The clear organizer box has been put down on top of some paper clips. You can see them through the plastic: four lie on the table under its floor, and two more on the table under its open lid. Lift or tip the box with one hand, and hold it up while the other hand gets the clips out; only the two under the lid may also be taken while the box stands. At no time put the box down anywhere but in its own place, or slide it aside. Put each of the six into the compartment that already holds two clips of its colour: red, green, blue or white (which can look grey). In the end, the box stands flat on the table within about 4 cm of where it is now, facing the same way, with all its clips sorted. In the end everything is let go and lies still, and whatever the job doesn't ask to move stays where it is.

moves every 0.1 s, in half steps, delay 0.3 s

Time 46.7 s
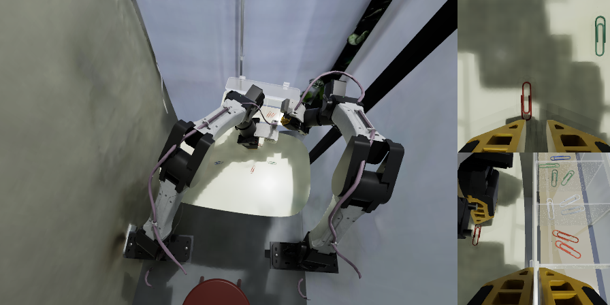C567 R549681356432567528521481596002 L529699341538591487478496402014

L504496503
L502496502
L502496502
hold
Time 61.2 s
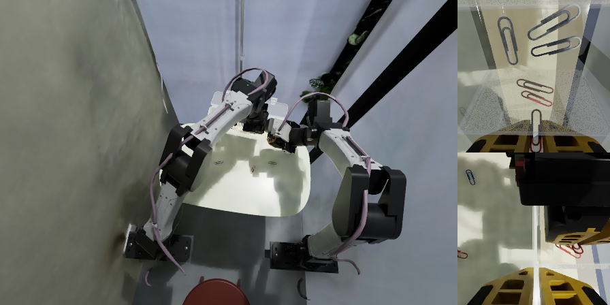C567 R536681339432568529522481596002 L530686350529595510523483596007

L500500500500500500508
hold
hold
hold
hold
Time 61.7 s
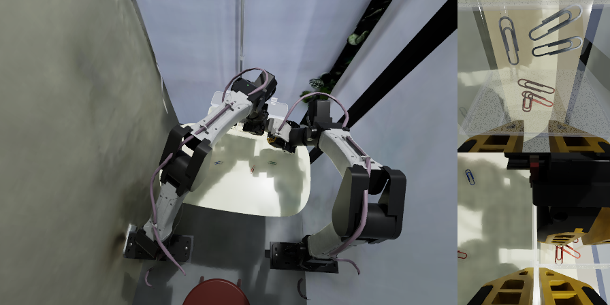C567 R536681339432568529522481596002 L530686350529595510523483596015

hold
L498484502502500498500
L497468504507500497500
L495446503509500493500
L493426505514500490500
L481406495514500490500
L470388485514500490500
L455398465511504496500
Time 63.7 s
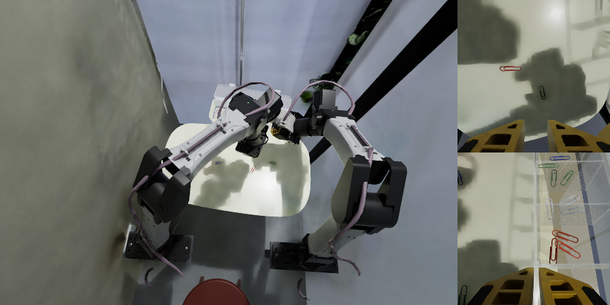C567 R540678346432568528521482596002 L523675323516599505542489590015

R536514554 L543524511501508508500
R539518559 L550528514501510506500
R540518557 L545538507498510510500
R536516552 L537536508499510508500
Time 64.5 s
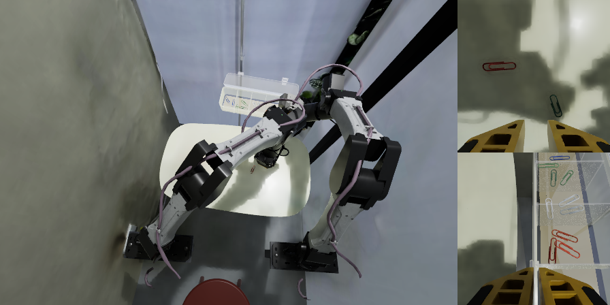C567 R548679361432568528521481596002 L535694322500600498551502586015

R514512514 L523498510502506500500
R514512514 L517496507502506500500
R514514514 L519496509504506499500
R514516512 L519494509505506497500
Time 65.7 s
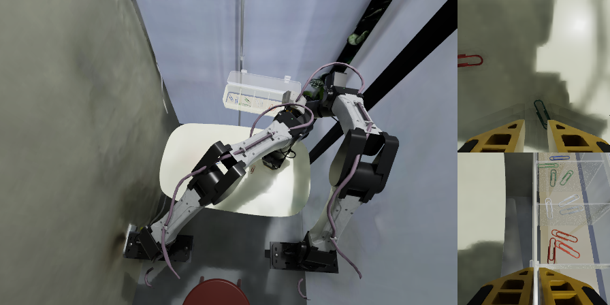C567 R551681363432567529521481596002 L540700323497600497553504585015

L507486505
L504492503
hold
hold
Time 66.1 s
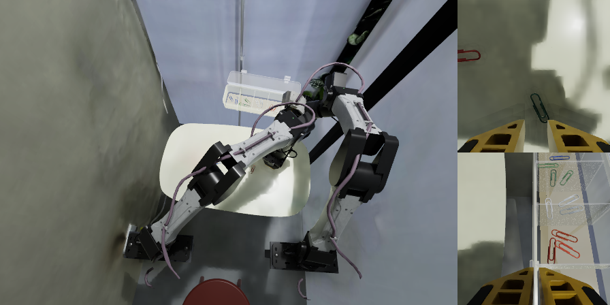C567 R551681363432567528521481596002 L541698323499600498554502584015

hold
hold
hold
hold
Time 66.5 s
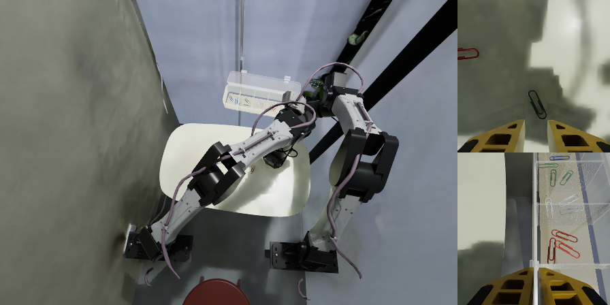C567 R551681363432567528521481596002 L542698323499600498554502584015

L500510500500500500522
L500520498500502500522
L498522498500500500510
L493528493
L488530488
L490528488
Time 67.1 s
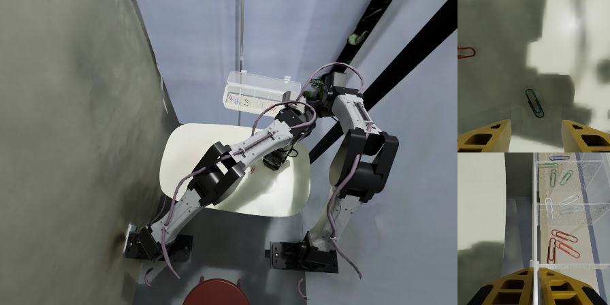C567 R551681363432567528521481596002 L543698324501600500554500584036

L492526489
L491526491
L489526490
L489520490
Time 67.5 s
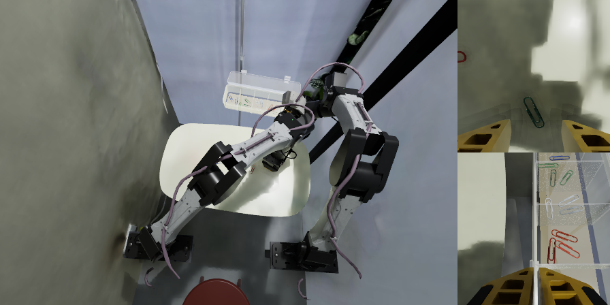C567 R551681363432567528521481596002 L542701324500600499555500584036

L489516490
L491514491
L491514491
L493508493
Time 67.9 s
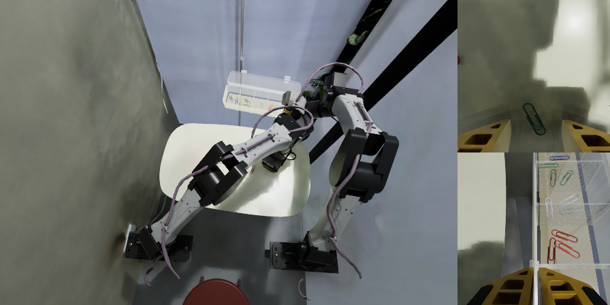C567 R551681363432567528521481596002 L542703323500600499555501584036

L493508493
L493508493
L493508493
L493508493498500502470
L493508493498500502470
L490508488495500503489
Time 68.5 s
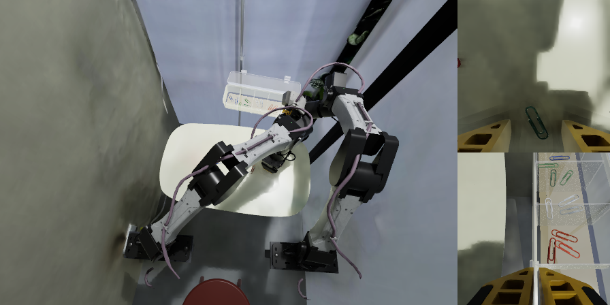C567 R551681363432567528521481596002 L542703323500600499555501584036

L491506491
L491506491
L491506491
L491506491
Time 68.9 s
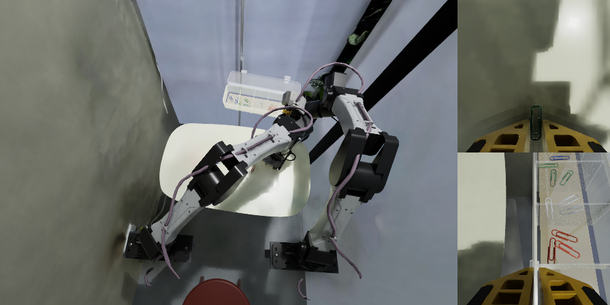C567 R551681363432567528521481596002 L542704324501600500555499584007

L491506491
L491480491497498504500
L491454491500496502500
L494424497504494499500
L506396511512490490500
L515384523519488485500
R492500489 L511368530521486481500
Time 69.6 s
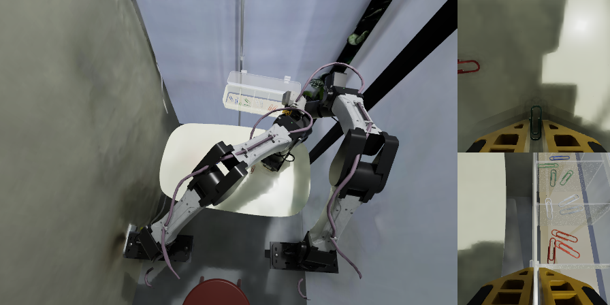C567 R551681363432567528521481596002 L539703320494600496554507584007

R485500477 L503364533523484483500
R479502466 L496366536523484483500
R471492455 L483374544523482481500
R467474454 L469380554523480481500
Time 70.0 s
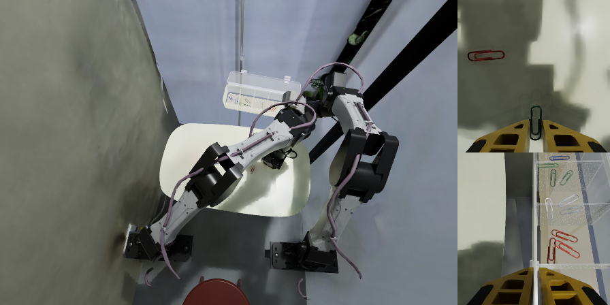C567 R551683363432567528521481596002 L538691321496600499551503586007

R465464454 L458386558523478483500
R459468451 L449402567523478483500
R456476446 L443416568525480484500
R461482451 L442430560521482485500
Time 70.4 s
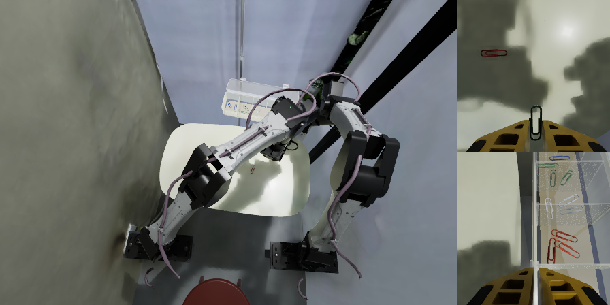C567 R548685357432567528522483596002 L535679326500600506545495589007

R463482452 L434448559518484489500
R463482452 L432462560516486490500
R470484459 L446468544513490492500
R472484461 L446466544513492492500
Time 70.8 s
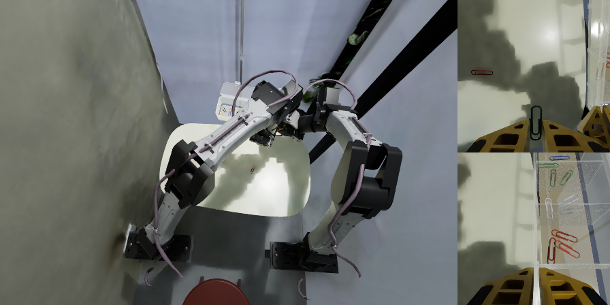C567 R543684350431567528522482596002 L527672336505599515535484592007

R472488459 L446464544516492490500
R469490455 L442462548516492490500
R469488455 L438462549513492492500
R477488468 L446464544513494492500
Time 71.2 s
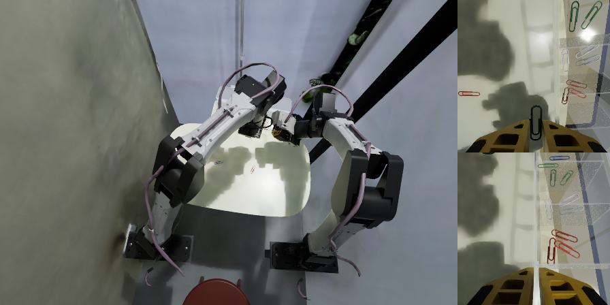C567 R540683344431567528522482596002 L519673343506598519529480594007

R487490480 L456466538511496492500
R492492487 L470466526509498493500
R494492487 L476466523509500493500
R494492489 L480468521509500491500
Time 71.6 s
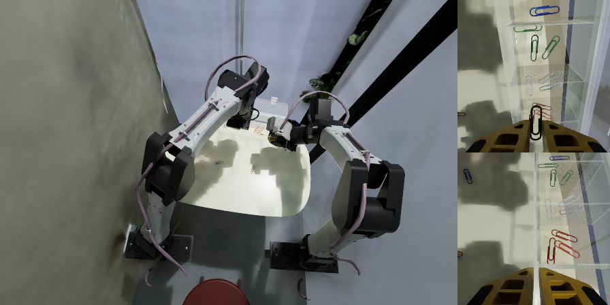C567 R536682340431567528522482596002 L510673350507597523523476594007

R494490489 L480470521509500491500
R493492493 L481470515507500493500
R497496495 L486472514507500493500
L490474515507502493500
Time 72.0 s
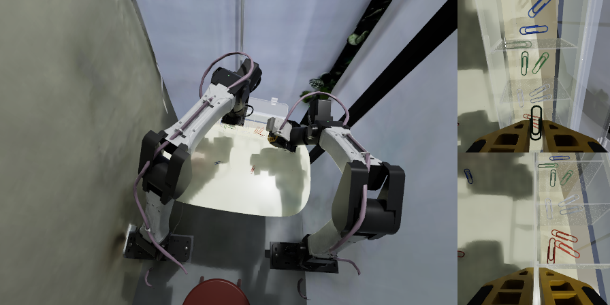C567 R536682339431567528522482596002 L507673354507597524522475594007

L490478515507502493500
L488482514507500493500
L490480511505500493500
L493476507505500493500
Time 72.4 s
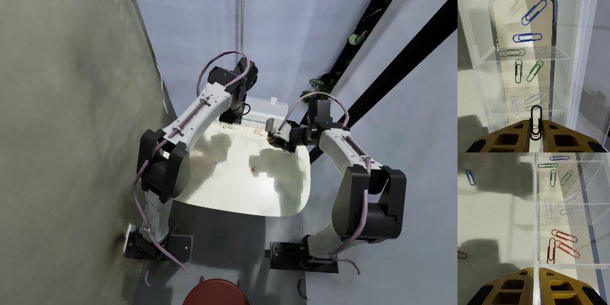C567 R536681339432568529522481596002 L506673355507596525523474594007

L495472505505500493500
L495472505505500495500
L495472505505500495500
L495472505505500495500
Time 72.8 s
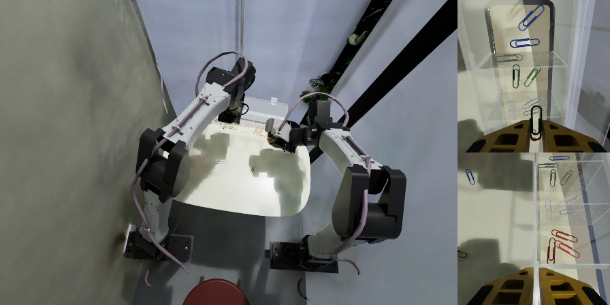C567 R536681339432568529522481596002 L505675356508596525522474594007

L495472505505500495500
L497474504505500495500
L502480502505500497500
L502488502
L502496502
hold
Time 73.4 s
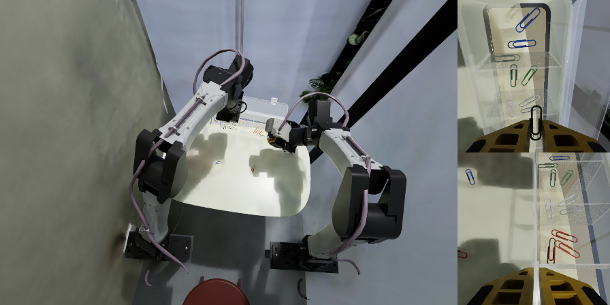C567 R536681339432568529522481596002 L504672356510596527522472593007

hold
hold
hold
hold
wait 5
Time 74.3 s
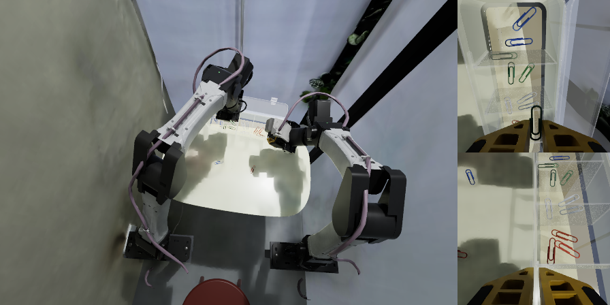C567 R536681339432568529522481596002 L504671357510596528521471593007

L500524500496500501500
L498544502491500505500
L496562501487500506500
L496574501485500508500
L496576499485500508500
L496566499487500508500
L496560497489500506500
L496556497489500506500
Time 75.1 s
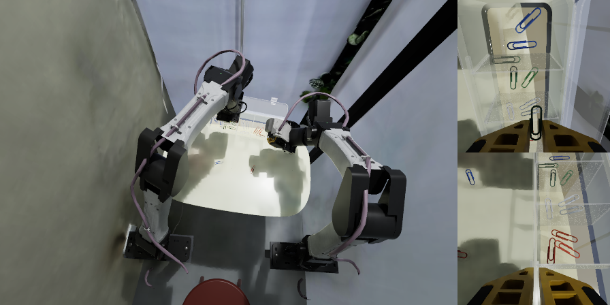C567 R536681339432568529522481596002 L504676357508597524522475594007

L496554497489500506500
L494550497489500506500
L494548497491500505500
L494546497491500505500
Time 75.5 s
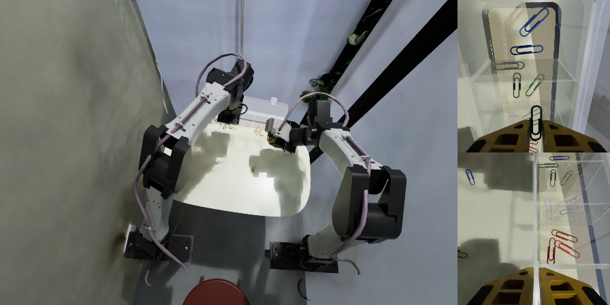C567 R536681339432568529522481596002 L504680357507597522522477595007

L495550495489500506500
L495550495489500506500
L495546495491500505500
L495536495493500503500
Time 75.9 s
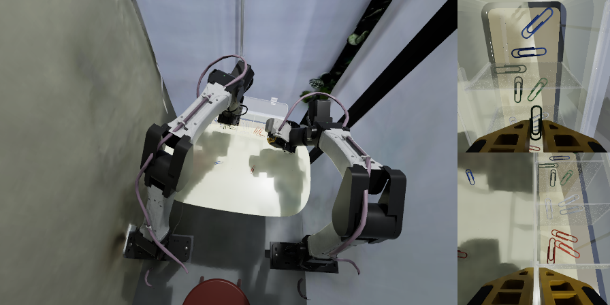C567 R536681339432568529522481596002 L504681357506598520523479595007

L495532495493500503500
L493532493493500505500
L493532493491500505500
L493532493493500505500
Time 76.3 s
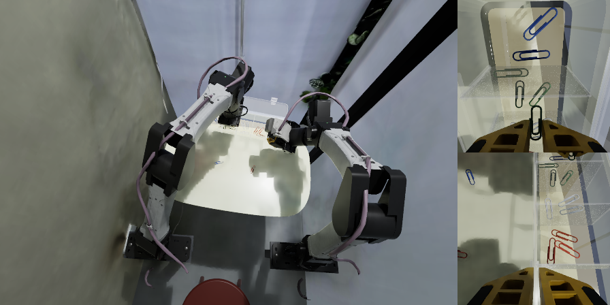C567 R536681339432568529522481596002 L504683357505598520523480595007

L495528493493500503500
L495518495
L496508497
L498506500
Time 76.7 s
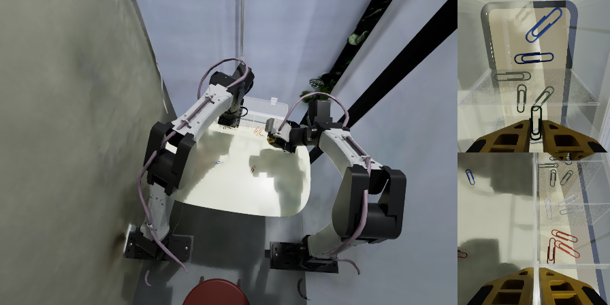C567 R536681339432568529522481596002 L504686356504598517523482596007

hold
hold
hold
hold
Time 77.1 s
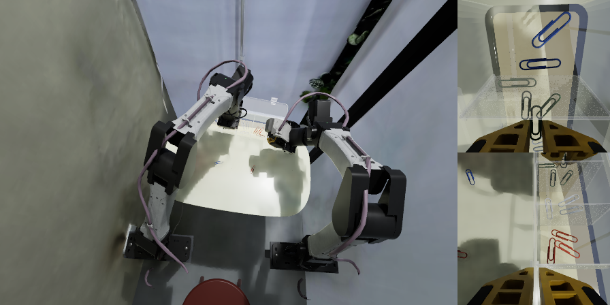C567 R536681339432568529522481596002 L504687356504599517523483596007

hold
L500500500500500500507
L500500500500500500507
L500500500500500500505
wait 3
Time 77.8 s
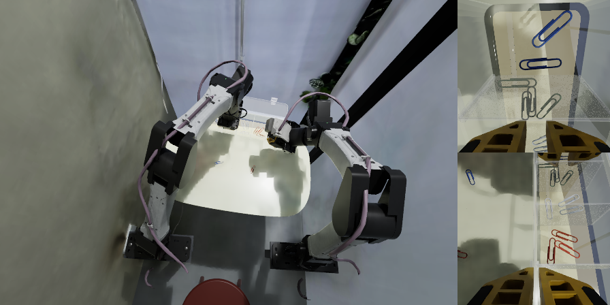C567 R536681339432568529522481596002 L504687356504599516523483596013

L502484500504500499500
L502466502507500497500
L502446502511500494500
L503424505516500490500
L497408483515500492500
L488398462513498494500
L480414436505498495500
L478438424500496498500
